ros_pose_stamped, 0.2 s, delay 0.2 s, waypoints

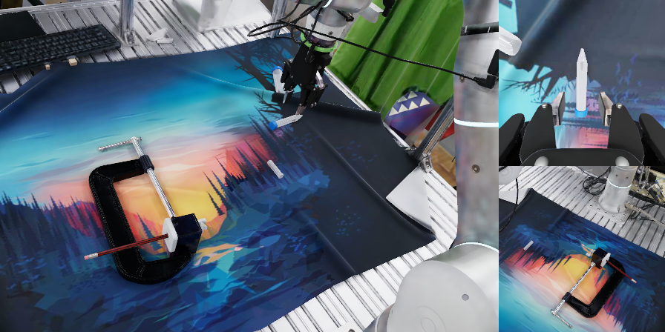R 620 -325 70, 0 1 -100, -100 -10 0, 43. Camera -19 437 815, 48 -51 -71, -53 -82 22
pose: {position: {x: 0.6200, y: -0.3246, z: 0.0704}, orientation: {x: -0.741, y: 0.672, z: 0.004, w: 0.002}}
gripper: {position: 0.0430}

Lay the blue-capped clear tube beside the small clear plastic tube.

pose: {position: {x: 0.6199, y: -0.3274, z: 0.0411}, orientation: {x: -0.741, y: 0.671, z: 0.005, w: 0.000}}
gripper: {position: 0.0425}
